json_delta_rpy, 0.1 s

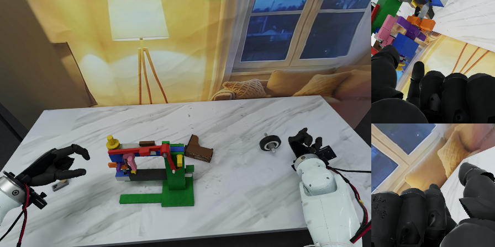R 567 -481 149, 53 -84 -13, -84 -54 8, 38, tips 8 -120 206, 23 -156 204, -1 -111 118, 8 -116 107, 22 -114 97. L 419 282 220, 5 -96 -27, 100 3 6, 30, tips -15 137 198, -4 164 191, -10 125 107, -2 127 93, 8 125 80. Camera 77 -4 704, 72 -1 -70, -4 -100 -2

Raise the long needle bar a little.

{"right": {"position": {"x": 0.0, "y": 0.4, "z": -2.5}, "rotation": {"roll": -3.1, "pitch": 0.4, "yaw": 2.1}, "grip": 0.44}, "left": {"grip": 0.35}}
